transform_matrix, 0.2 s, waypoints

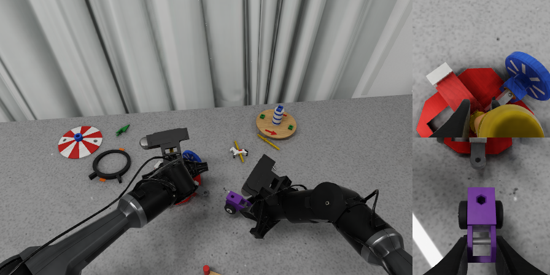R 301 -154 73, 39 48 -78, 78 -62 0, 22. L 426 4 59, 63 6 -77, 13 -99 3, 15. Camera 2 -30 654, 66 -7 -75, -10 -99 0
right matrix: 0.484 0.785 0.387 0.301 0.618 -0.620 0.484 -0.154 0.620 0.005 -0.785 0.073; gripper: 0.022
left matrix: 0.765 0.128 0.631 0.426 0.120 -0.991 0.056 0.004 0.632 0.033 -0.774 0.059; gripper: 0.015

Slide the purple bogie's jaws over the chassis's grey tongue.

right matrix: 0.483 0.783 0.391 0.312 0.611 -0.622 0.490 -0.141 0.627 0.003 -0.779 0.057; gripper: 0.000
left matrix: 0.765 0.126 0.631 0.426 0.119 -0.991 0.055 0.004 0.633 0.033 -0.774 0.059; gripper: 0.000
